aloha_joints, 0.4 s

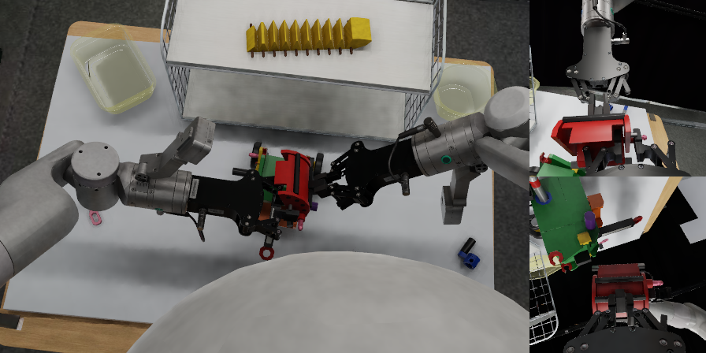R joints 74 41 -112 -79 -114 -1 -48, 366 -20 207, -19 81 -56, -96 -4 27, 12. L joints -27 43 65 -75 -53 -13 -58, 328 26 205, 0 -99 -14, -96 -3 27, 14. Camera 96 34 1021, 32 4 -95, 11 -99 0
[-0.467, 0.742, 1.130, -1.314, -0.922, -0.235, -1.015, 0.20, 1.283, 0.712, -1.950, -1.387, -1.990, -0.017, -0.846, 0.17]

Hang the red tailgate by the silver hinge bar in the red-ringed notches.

[-0.463, 0.799, 1.113, -1.306, -0.954, -0.254, -1.074, 0.20, 1.283, 0.712, -1.950, -1.387, -1.990, -0.016, -0.846, 0.00]
